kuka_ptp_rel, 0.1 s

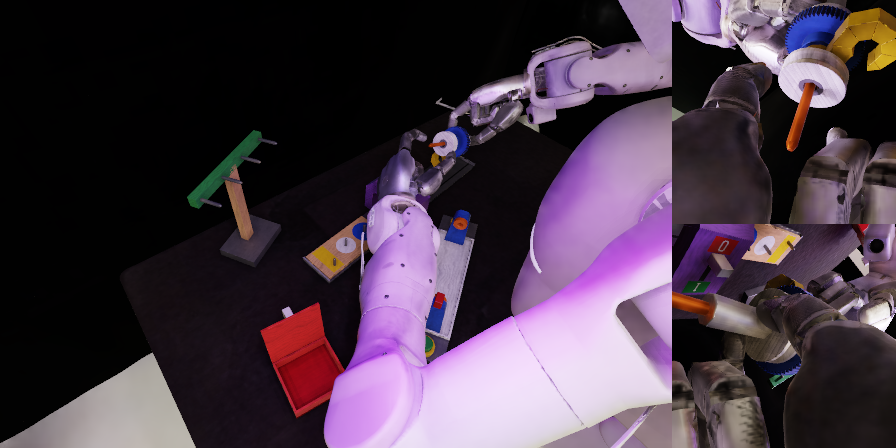R joints 75 -70 7 119 -76 9 -22, 410 -101 213, -3 57 -82, -100 6 7, 15, tips -53 -84 193, -47 -102 193, -28 -77 100, -9 -79 93, 10 -87 83. L joints 36 -45 28 104 -68 -19 13, 407 -5 234, 2 -99 -12, 100 2 0, 59, tips -58 62 199, -56 132 200, -23 75 103, -3 77 97, 16 85 87. Camera 59 525 703, 52 -42 -75, -63 -78 -1

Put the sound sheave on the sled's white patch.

R: GRIP(0.0)
L: PTP_REL {A1 0.08, A2 0.42, A3 -0.15, A4 -0.20, A5 -0.23, A6 -0.16, A7 -0.21}
L: GRIP(61.7)
